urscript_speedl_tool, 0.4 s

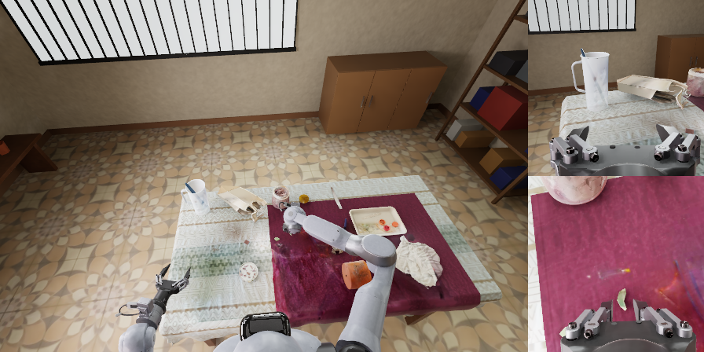R 119 1171 682, 4 95 31, 99 0 -12, 28. L -371 995 426, 16 30 94, 99 -2 -16, 90. Camera 1193, -2 73 68, 100 2 0

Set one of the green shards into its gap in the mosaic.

speedl(in_tool([-0.002, -0.001, 0.012, 0.00, 0.00, 0.00]), a=5) # right
rq_move(178) # right
speedl(in_tool([0.000, 0.000, 0.000, 0.00, 0.00, 0.00]), a=5) # left
rq_move(0) # left
